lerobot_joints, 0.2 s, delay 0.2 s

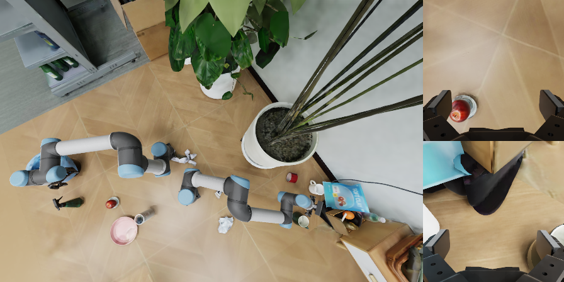R joints -223 -40 64 -156 -97 9, 743 -759 172, 40 -55 -74, -82 -58 -1, 85. L joints -23 -85 82 -87 -90 45, -539 288 365, 1 0 -100, 93 37 1, 85. Camera 222 -190 1437, 12 19 -97, 85 -53 0
{"right_j1.pos": -222.8, "right_j2.pos": -40.3, "right_j3.pos": 64.1, "right_j4.pos": -156.1, "right_j5.pos": -97.4, "right_j6.pos": 9.3, "right_grip.pos": 100, "left_j1.pos": -23.1, "left_j2.pos": -84.8, "left_j3.pos": 82.2, "left_j4.pos": -87.0, "left_j5.pos": -90.1, "left_j6.pos": 45.1, "left_grip.pos": 100}

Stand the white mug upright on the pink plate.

{"right_j1.pos": -218.0, "right_j2.pos": -33.6, "right_j3.pos": 56.9, "right_j4.pos": -159.2, "right_j5.pos": -92.6, "right_j6.pos": 2.4, "right_grip.pos": 100, "left_j1.pos": -23.1, "left_j2.pos": -84.8, "left_j3.pos": 82.2, "left_j4.pos": -87.0, "left_j5.pos": -90.1, "left_j6.pos": 45.1, "left_grip.pos": 100}
